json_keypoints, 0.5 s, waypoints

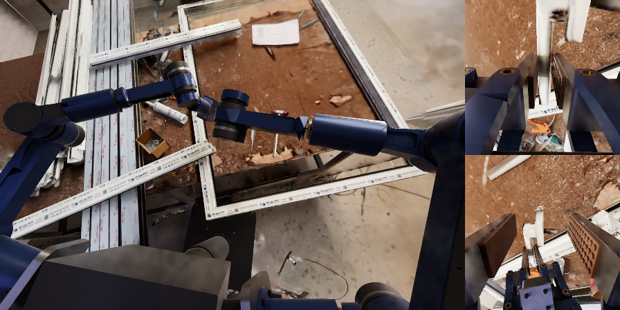R 504 -77 240, 33 13 -93, -88 41 -26, 48. L 581 5 189, 46 -4 -89, -83 33 -45, 13. Camera 142 -175 874, 34 12 -93, 14 -99 -7
{"right": {"points": [463.9, -92.9, 352.1, 533.5, -91.0, 248.7, 474.2, -63.5, 231.3]}, "left": {"points": [525.3, 9.9, 295.3, 567.3, 10.0, 181.8, 594.3, -0.9, 196.4]}}

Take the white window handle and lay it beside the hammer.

{"right": {"points": [485.9, -80.5, 310.0, 551.3, -77.1, 205.1, 498.8, -53.3, 190.0]}, "left": {"points": [525.5, 9.9, 295.5, 572.6, 7.9, 184.8, 589.2, 1.3, 193.8]}}
